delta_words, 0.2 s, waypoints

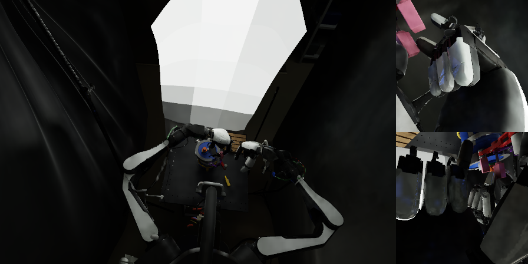R 244 1016 499, -80 49 -36, 25 -27 -93, 64, tips 35 117 71, 40 28 78, 22 74 4, 36 74 -10, 49 73 -28. L 145 983 527, 24 78 -58, 92 1 40, 14, tips 24 -90 82, 24 -49 83, 23 -73 23, 40 -70 13, 57 -68 2. Camera 1168, 2 83 56, 100 -3 0

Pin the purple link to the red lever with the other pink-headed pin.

R right 0 tipaway 0 open 6t500499500 L down 8 near 1 tipaway 0 close 14t500500500i500500500
